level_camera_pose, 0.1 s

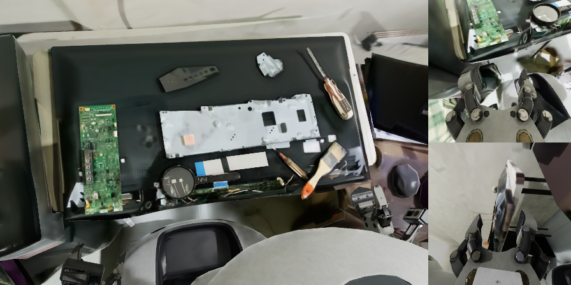R 551 882 67, -21 -2 98, 7 100 3, 77. L -80 856 -73, 16 52 84, 98 1 -19, 78. Camera 911, 18 97 19, 98 -18 0
R638720267479498598507600503077 L480714232516552584598501481078

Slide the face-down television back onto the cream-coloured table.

R639720262479499598507600502079
